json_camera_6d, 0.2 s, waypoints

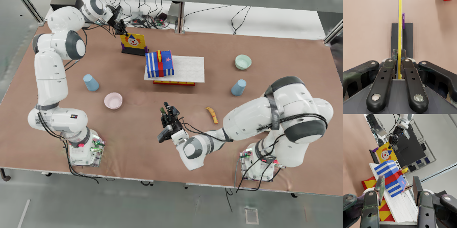R -36 -38 1010, -44 -82 36, 47 -55 -69, 40. L -317 -564 1360, 54 38 75, -16 92 -35, 4. Camera 1190, 2 -40 -92
{"right": {"position": [-0.036, -0.038, 1.010], "rotation": [-0.768, 0.135, -0.626, 0.467, -0.551, -0.692], "gripper": 0.040}, "left": {"position": [-0.317, -0.564, 1.360], "rotation": [0.828, -0.070, -0.557, -0.159, 0.922, -0.352], "gripper": 0.004}}

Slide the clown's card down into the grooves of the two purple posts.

{"right": {"position": [-0.036, -0.038, 1.011], "rotation": [-0.768, 0.136, -0.626, 0.467, -0.551, -0.692], "gripper": 0.040}, "left": {"position": [-0.317, -0.560, 1.366], "rotation": [0.842, -0.075, -0.534, -0.166, 0.907, -0.388], "gripper": 0.000}}
